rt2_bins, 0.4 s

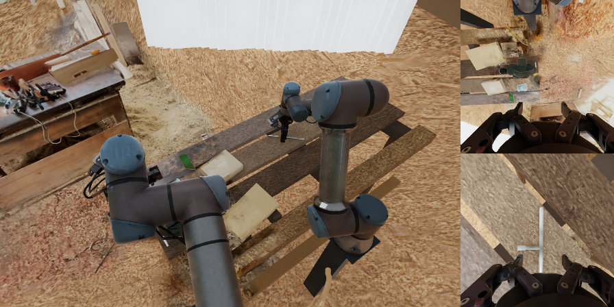R 592 -436 17, 1 0 -100, -75 66 0, 88. L 371 362 406, 44 0 -90, 3 100 1, 88. Camera -153 377 1056, 56 -36 -74, -54 -84 0

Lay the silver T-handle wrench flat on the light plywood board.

0 128 128 128 128 128 128 121 128 128 128 128 128 128 0
